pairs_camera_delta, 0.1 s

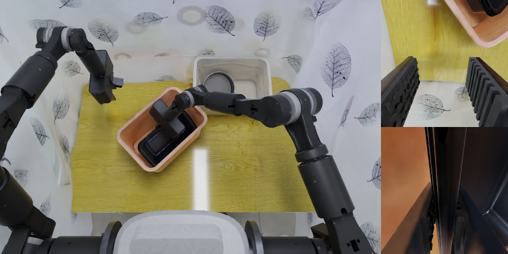R -129 1 1151, -36 29 89, 66 75 2, 12. L -269 -118 948, 2 34 94, 4 94 -34, 36. Camera 1182, -2 -34 -94

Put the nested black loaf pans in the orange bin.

R: position x=+1 y=+1 z=+2 grip=+40 | L: position x=+0 y=+0 z=+0 grip=+1
